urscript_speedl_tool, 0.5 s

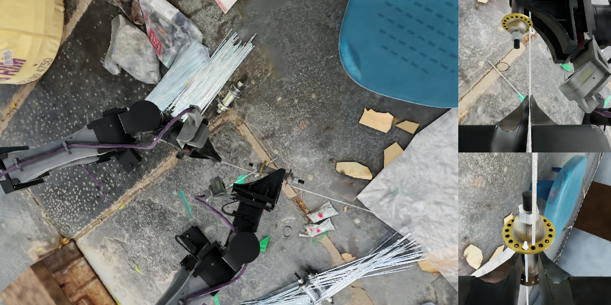R -92 582 -191, 18 50 85, 9 -87 49, 16. L -235 558 -161, 80 36 -48, -20 -60 -78, 1. Camera 758, -34 91 -24, 94 35 0

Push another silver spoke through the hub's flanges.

speedl(in_tool([0.017, 0.002, 0.000, 0.00, 0.00, 0.00]), a=5) # right
rq_move(255) # right
speedl(in_tool([-0.003, 0.001, 0.000, -0.01, -0.01, 0.00]), a=5) # left
rq_move(255) # left
